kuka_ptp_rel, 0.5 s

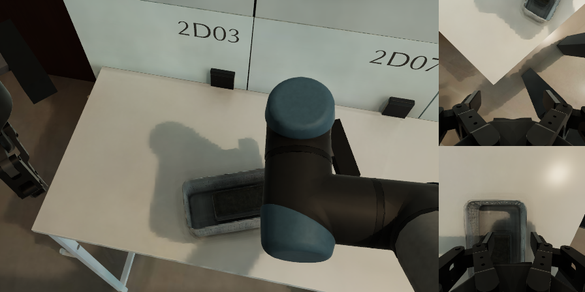R joints -175 -83 124 -133 -97 74, 446 -104 90, 6 -11 -99, -93 -37 -1, 50. L joints -203 -116 116 -90 -91 19, 334 248 299, 0 -2 -100, -67 -74 1, 85. Camera 160 -35 754, 47 10 -88, 20 -98 0

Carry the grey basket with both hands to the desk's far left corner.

R: PTP_REL {A1 -4.96, A2 -2.47, A3 2.63, A4 -0.75, A5 5.13, A6 -4.80}
